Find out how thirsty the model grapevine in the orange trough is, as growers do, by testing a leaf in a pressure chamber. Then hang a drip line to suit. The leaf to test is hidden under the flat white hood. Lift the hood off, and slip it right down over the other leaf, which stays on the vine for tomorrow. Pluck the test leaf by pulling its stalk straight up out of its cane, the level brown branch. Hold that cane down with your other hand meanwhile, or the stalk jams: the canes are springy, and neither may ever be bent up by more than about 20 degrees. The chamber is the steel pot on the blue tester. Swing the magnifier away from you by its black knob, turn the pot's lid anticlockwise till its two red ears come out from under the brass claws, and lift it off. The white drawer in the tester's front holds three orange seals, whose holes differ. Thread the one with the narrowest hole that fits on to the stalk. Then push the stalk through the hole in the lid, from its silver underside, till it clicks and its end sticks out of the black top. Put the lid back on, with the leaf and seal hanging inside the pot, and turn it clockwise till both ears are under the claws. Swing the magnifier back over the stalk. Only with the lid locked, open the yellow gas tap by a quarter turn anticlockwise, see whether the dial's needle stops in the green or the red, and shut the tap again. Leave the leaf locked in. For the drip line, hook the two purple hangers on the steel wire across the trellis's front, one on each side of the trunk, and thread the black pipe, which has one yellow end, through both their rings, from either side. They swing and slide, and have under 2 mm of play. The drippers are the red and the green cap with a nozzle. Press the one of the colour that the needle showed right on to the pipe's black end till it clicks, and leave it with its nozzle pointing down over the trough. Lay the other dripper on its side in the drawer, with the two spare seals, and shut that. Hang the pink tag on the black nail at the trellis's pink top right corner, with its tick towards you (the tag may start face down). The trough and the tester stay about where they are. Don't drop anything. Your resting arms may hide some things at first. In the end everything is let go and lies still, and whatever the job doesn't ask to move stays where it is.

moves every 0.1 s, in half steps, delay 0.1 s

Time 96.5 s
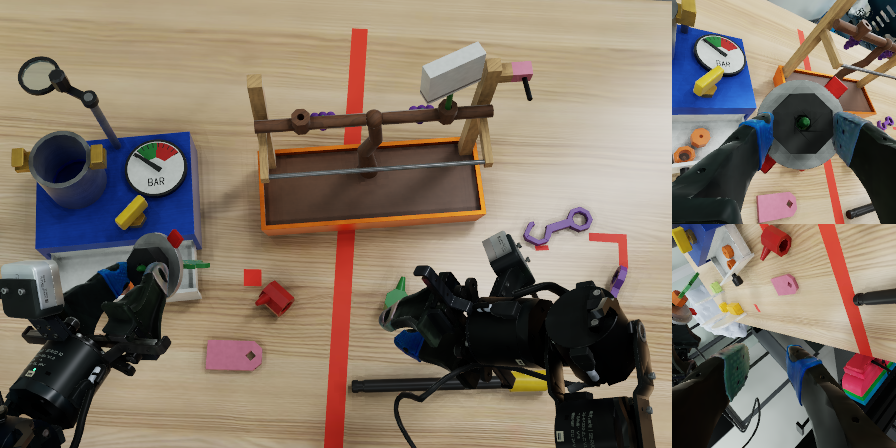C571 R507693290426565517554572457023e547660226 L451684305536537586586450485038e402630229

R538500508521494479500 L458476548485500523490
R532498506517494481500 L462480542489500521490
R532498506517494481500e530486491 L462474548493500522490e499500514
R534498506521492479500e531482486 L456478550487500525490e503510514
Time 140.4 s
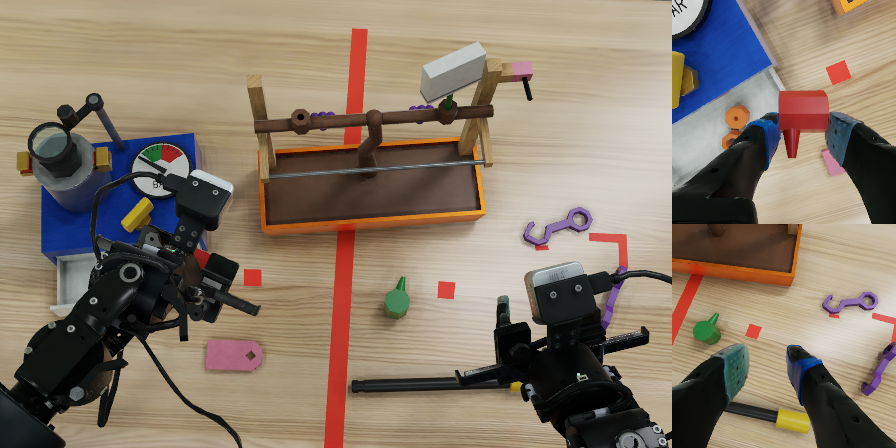C571 R538692297482564574597500523023e558646206 L458709309509592538593505464030e423654246

L436506499518472493490
L432510497516470495490
L432510499516470495490
L456510496508482498490
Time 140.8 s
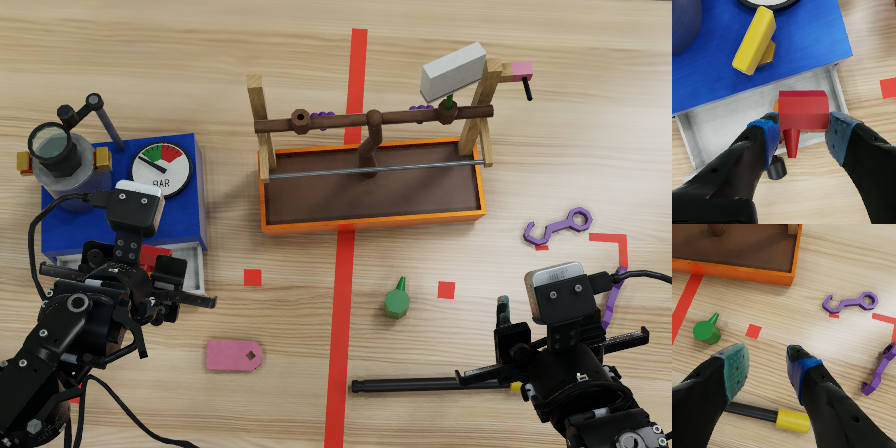C571 R538692297482564574597500523023e558646206 L446710310505585552599504485030e419652238

L458512494508484498490
L460508500512480495490
L458512494508480496490
L476508495504488498490
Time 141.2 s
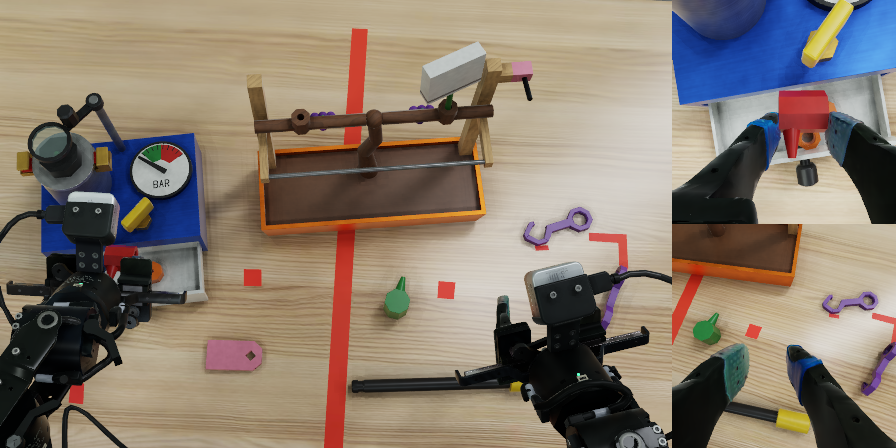C571 R538692297482564574597500523023e558646206 L437711311500581559600502498030e418652233

L478506495504492500490
L480506497506490498490
L478508495504490498490
L482508495502492498490
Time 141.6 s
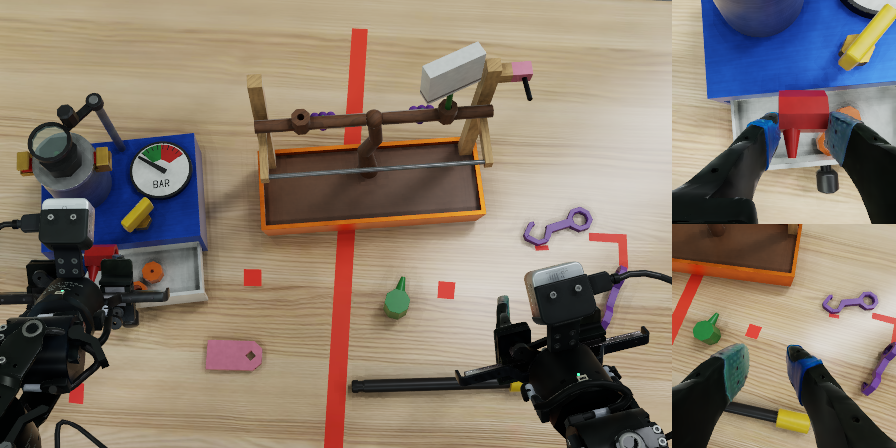C571 R538692297482564574597500523023e558646206 L433711311496578562600501504030e418652231

L482506497502492498490
L484506497504492496490
L484506497504492498490
L486506495502494498490
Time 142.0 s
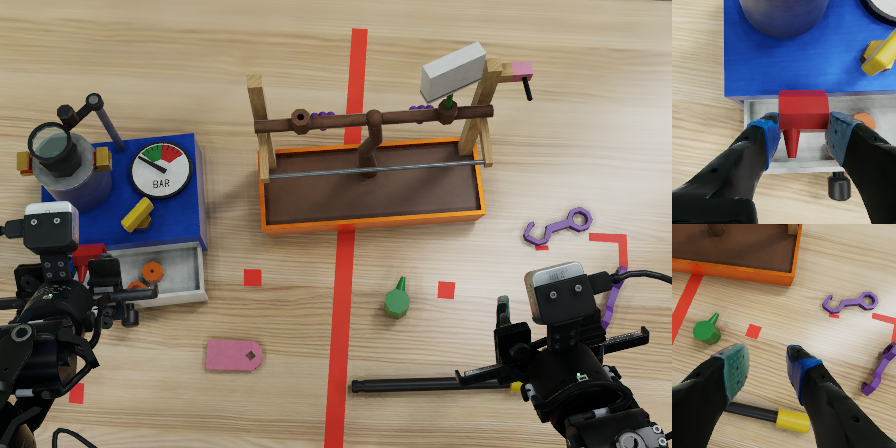C571 R538692297482564574597500523023e558646206 L429712311494576564600500509030e419652230

L494504494
L496504494
L498502496
hold
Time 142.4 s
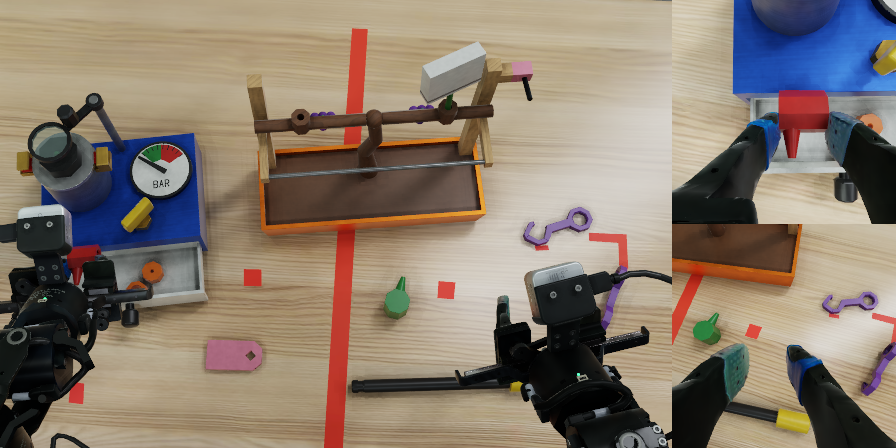C571 R538692297482564574597500523023e558646206 L428712311494576565599499511030e419652229

L498502496
L500502496
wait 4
L502514500
L504524500498500498490
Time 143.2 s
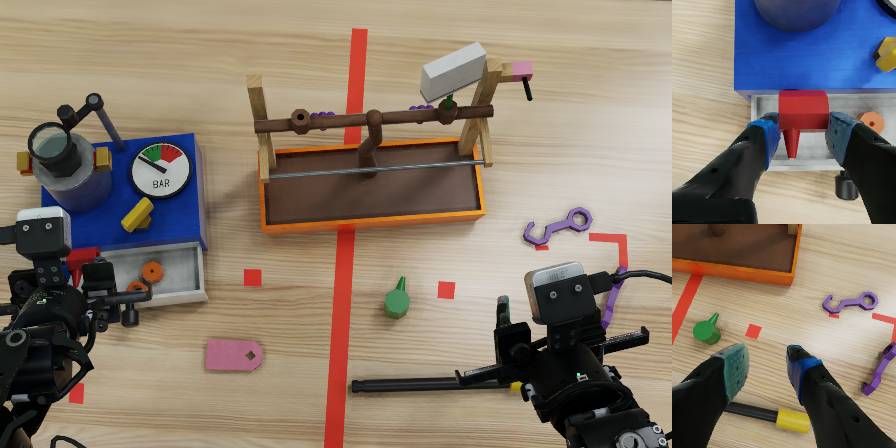C571 R538692297482564574597500523023e558646206 L428713310493576565599499512030e419652229

L502524500
L500516504
L502514504
L502514502
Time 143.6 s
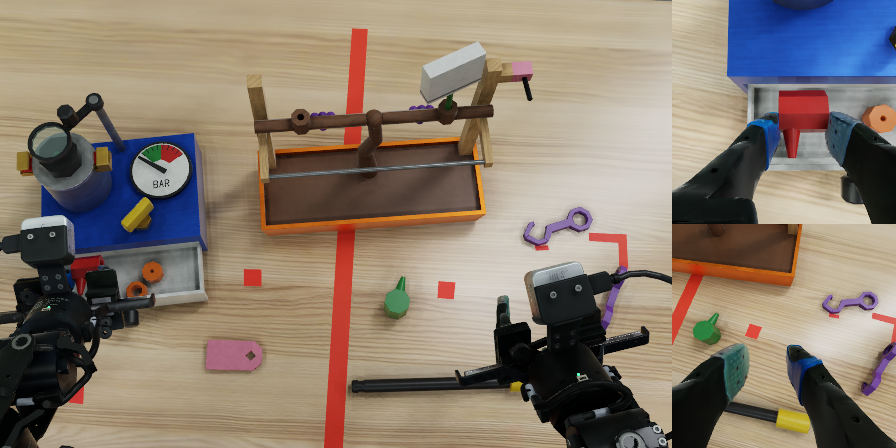C571 R538692297482564574597500523023e558646206 L428718309494577563599498513030e421653229

L502510504
L500510506
L502512506
L502510506
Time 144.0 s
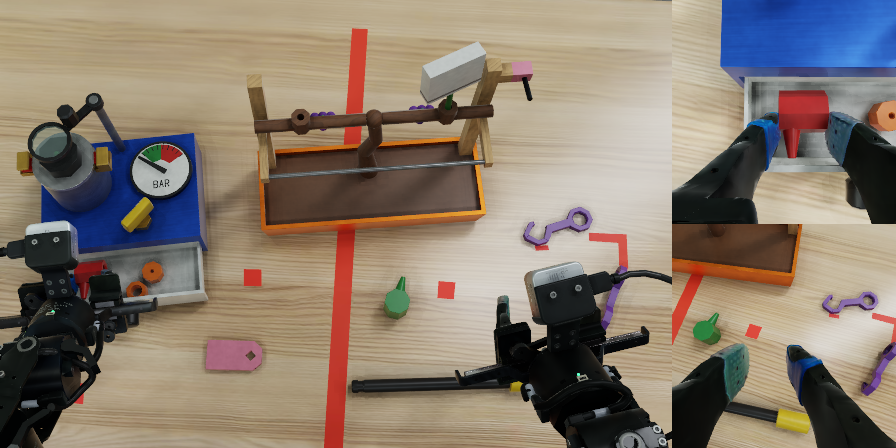C571 R538692297482564574597500523023e558646206 L428720309494577563599497513030e422654230

L500504504500502500514
L500502502498502500510
L500500502500502500507
hold
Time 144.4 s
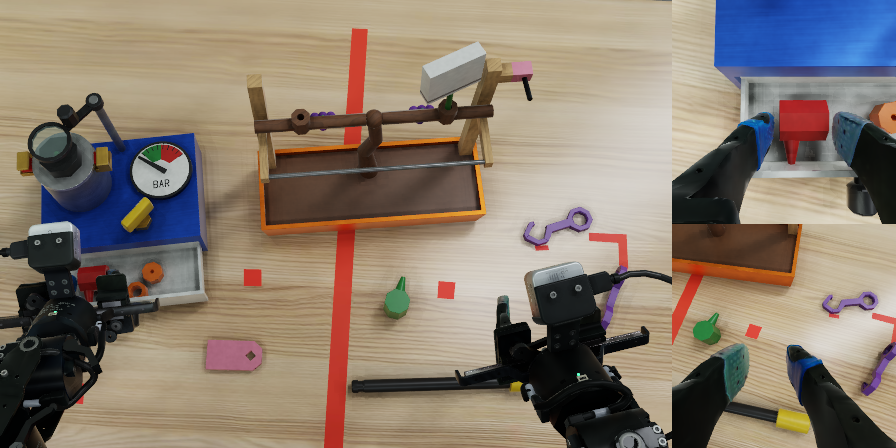C571 R538692297482564574597500523023e558646206 L428721309495577564599497512040e422655230

hold
hold
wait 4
L498470500
L496442498498498502500
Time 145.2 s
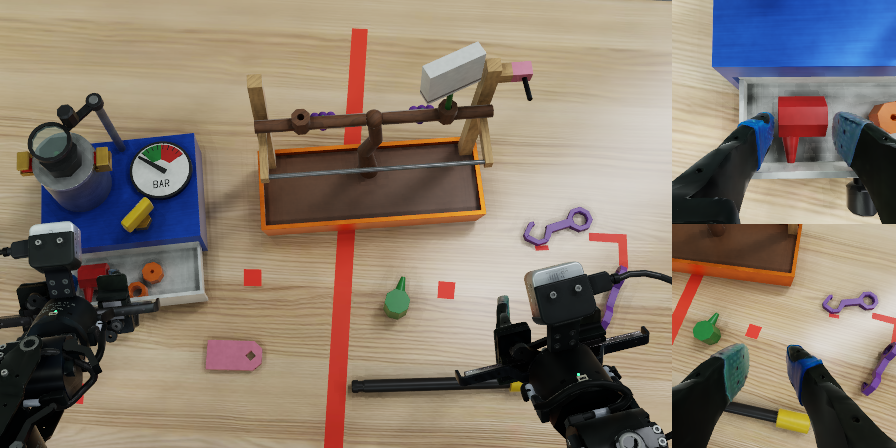C571 R538692297482564574597500523023e558646206 L429721309495577563599497511040e422654230

L501440480504498502500
L510456457506500502500
L517484433504500500461
L521496429506500500461
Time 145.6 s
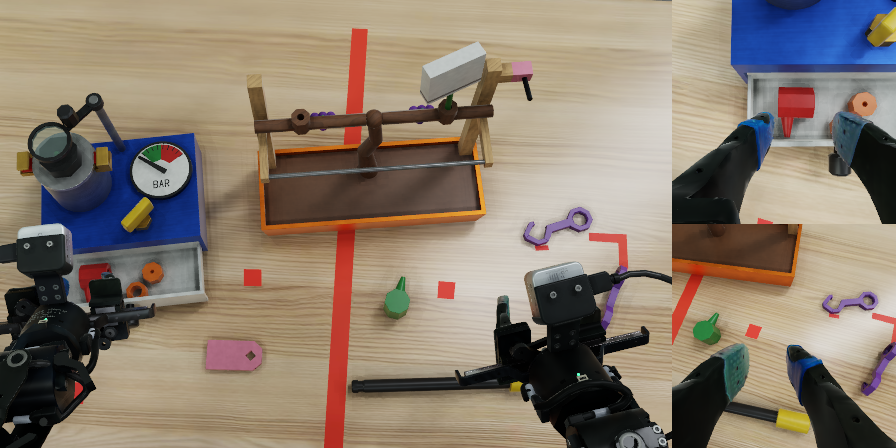C571 R538692297482564574597500523023e558646206 L430711304494576565599497512032e419650224

L516504423504500502476
L512502451
L516514457502500500500
L524522455508498502500
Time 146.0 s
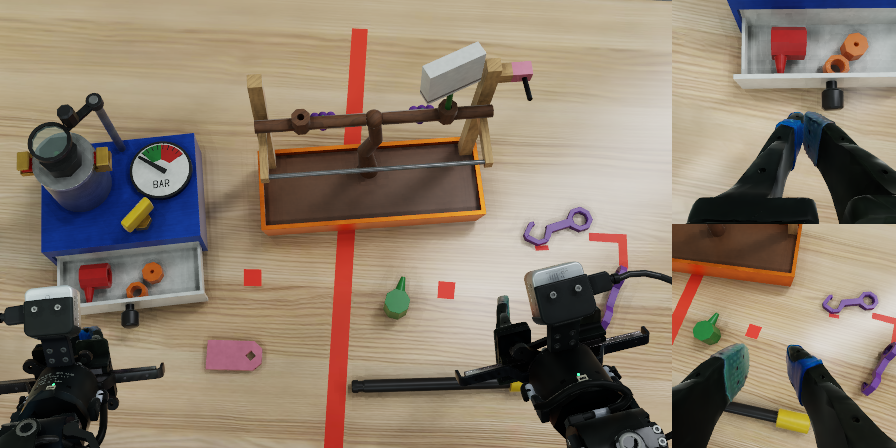C571 R538692297482564574597500523023e558646206 L433712293494573568599498511000e419646214

L522526457
L522536491500500500500
L525542529506500502500
L522534531
